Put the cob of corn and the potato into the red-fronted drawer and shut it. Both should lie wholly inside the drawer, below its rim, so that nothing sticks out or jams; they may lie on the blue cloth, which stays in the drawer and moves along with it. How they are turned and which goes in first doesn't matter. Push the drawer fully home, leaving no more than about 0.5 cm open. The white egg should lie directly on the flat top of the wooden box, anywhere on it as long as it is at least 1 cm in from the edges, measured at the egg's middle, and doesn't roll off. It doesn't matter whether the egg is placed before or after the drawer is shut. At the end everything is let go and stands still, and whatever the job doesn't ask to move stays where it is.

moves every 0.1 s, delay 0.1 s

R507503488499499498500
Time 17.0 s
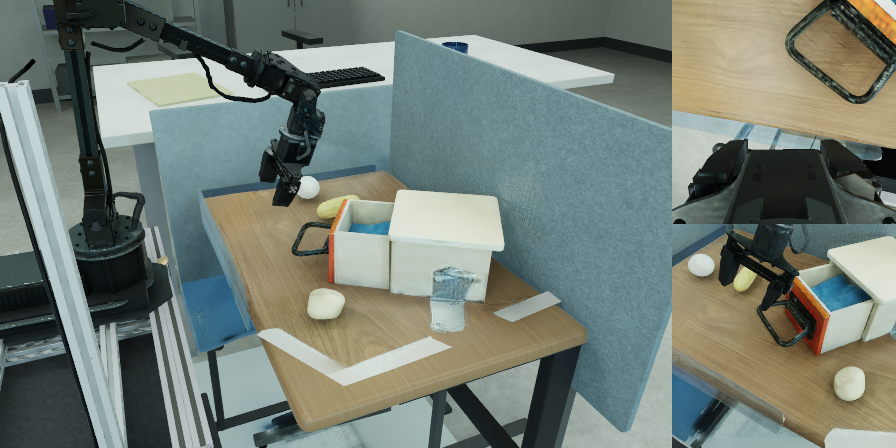C528 R475589440467594511461476589057

R514507475499499495500
R523514457497499490500
R530520444496499486500
R528524441495499486500
R526524442495498486500
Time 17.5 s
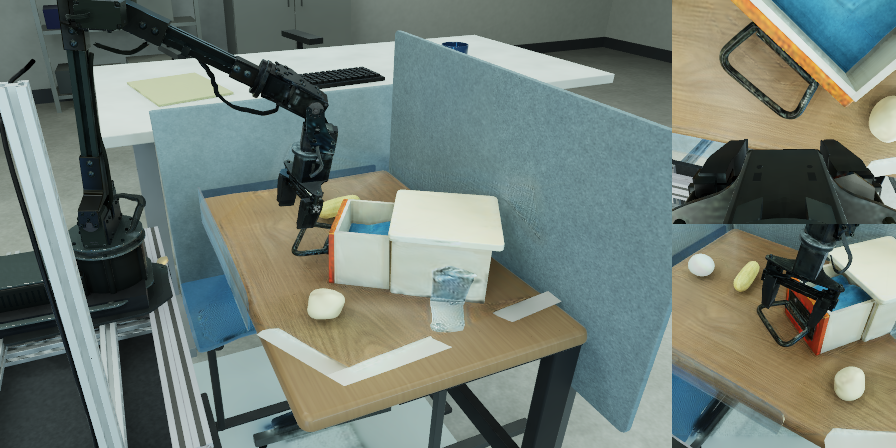C528 R486593425484599506451487586057

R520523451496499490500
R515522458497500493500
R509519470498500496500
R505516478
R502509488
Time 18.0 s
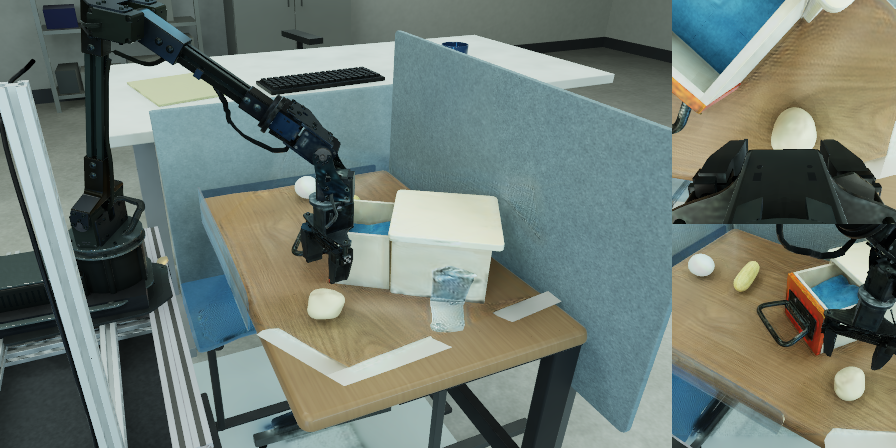C528 R495603406500600500446500584057

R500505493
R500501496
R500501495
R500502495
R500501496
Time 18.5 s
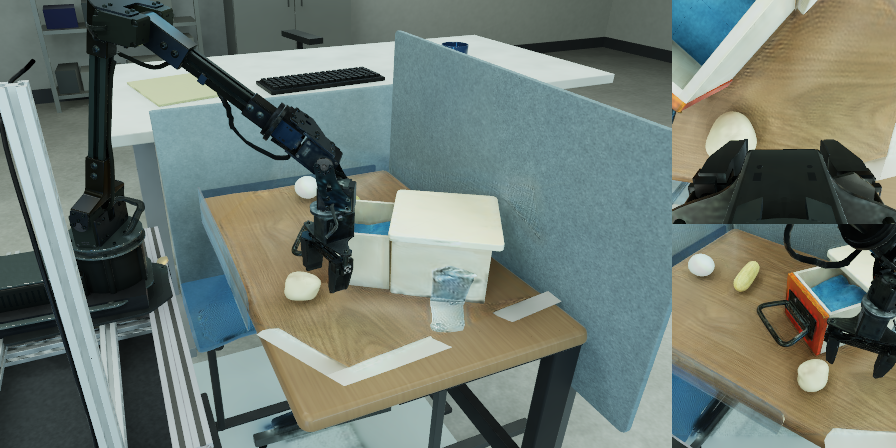C528 R495604405499600500447499585057

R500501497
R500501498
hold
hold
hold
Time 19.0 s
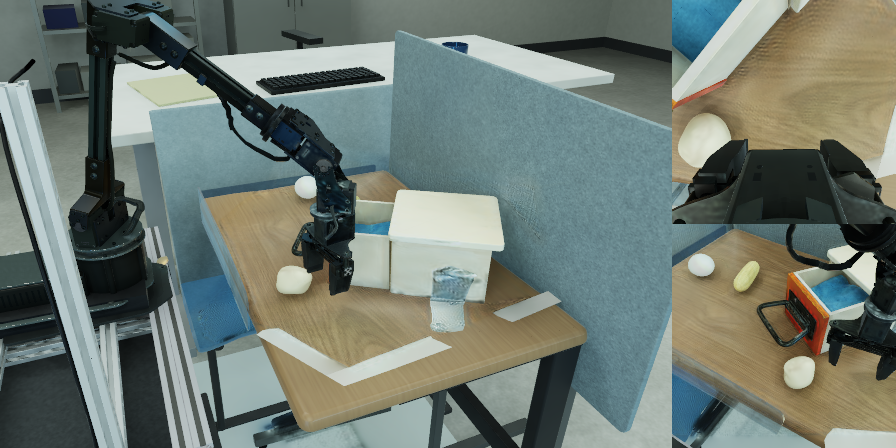C528 R496604404499600500447500585057

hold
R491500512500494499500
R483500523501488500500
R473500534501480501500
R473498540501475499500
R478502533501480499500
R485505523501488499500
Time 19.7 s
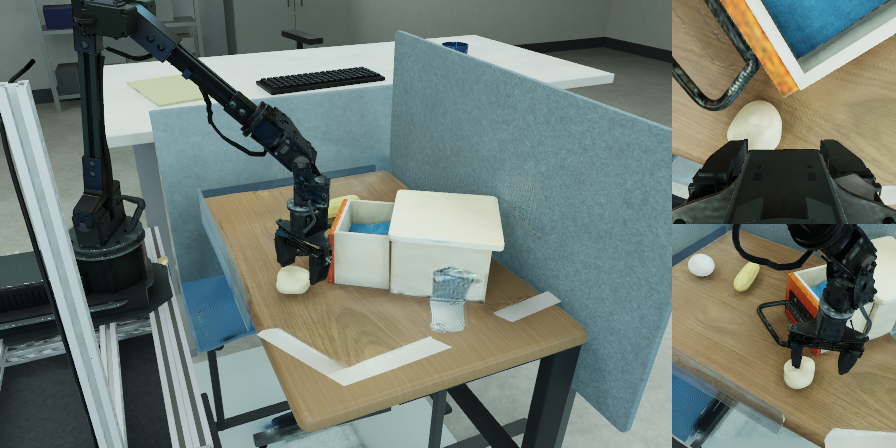C528 R485608416498600499425499566057

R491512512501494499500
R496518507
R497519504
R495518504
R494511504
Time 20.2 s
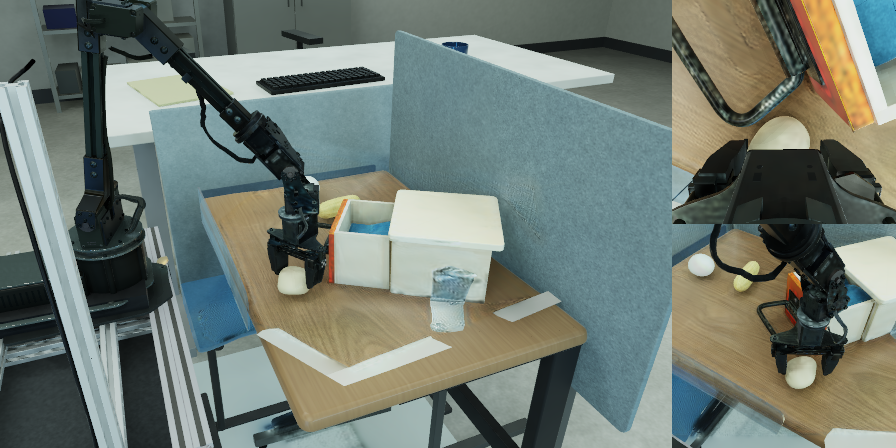C528 R485613417502600499421502561057

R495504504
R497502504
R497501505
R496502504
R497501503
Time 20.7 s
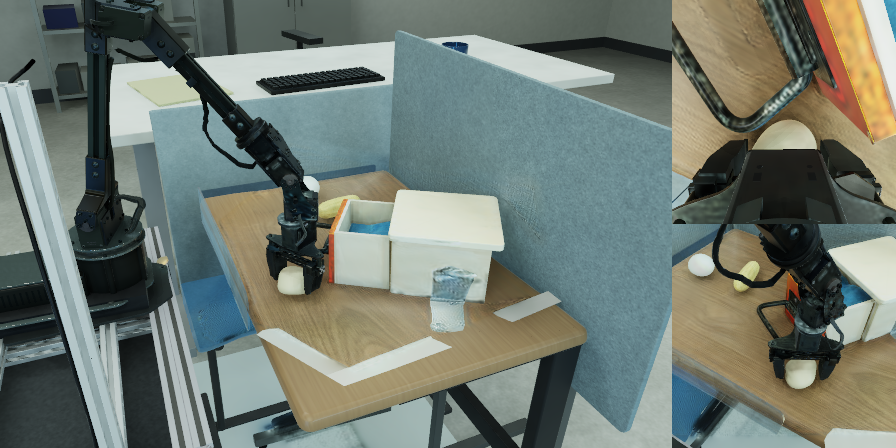C528 R484615418501600500421501561057

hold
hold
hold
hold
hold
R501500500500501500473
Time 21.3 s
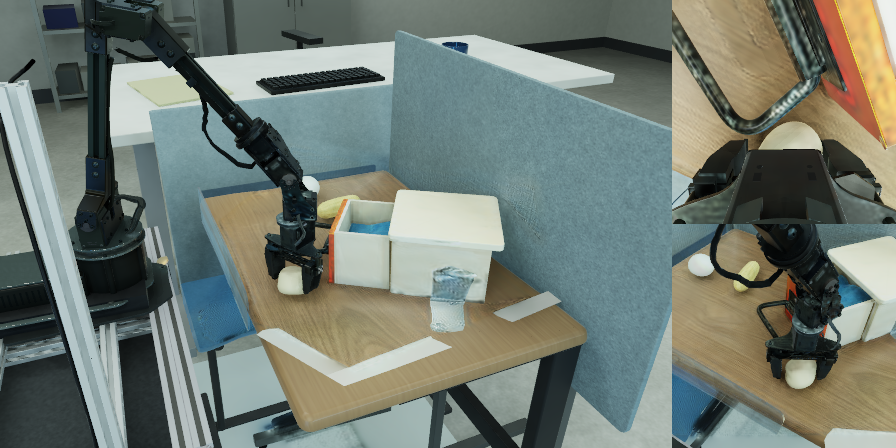C528 R484615419500600500421500561057

R500500500500500500473
R500499500500500500485
R499500500500500501487
R501500500500500500487
R500500500500500500487
R494488497498504501490
R488476494496508501490
